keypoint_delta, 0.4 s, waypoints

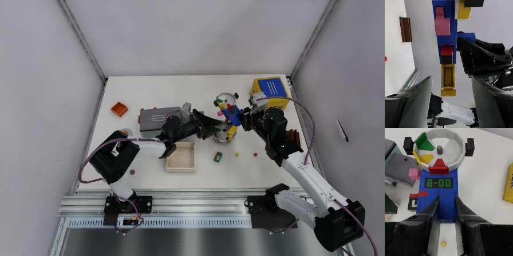R 186 714 489, -42 25 87, 90 0 43, 16. L 87 741 452, 90 -1 44, -1 -100 1, 53. Camera 966, -2 86 51, 100 2 0

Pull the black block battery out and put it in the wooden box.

R500500500514500507486500493 L502503505502508497500499497
